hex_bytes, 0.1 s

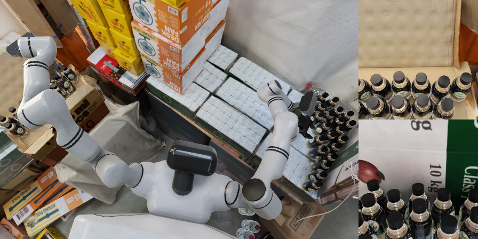R 606 960 344, 74 57 -36, -44 0 -90, 50. L -518 782 528, -34 89 31, 65 -1 76, 25. Camera 1073, 0 92 39, 100 0 0

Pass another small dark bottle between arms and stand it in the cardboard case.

8007FA8758008008003B07B37FF8A07F87E7804FFF
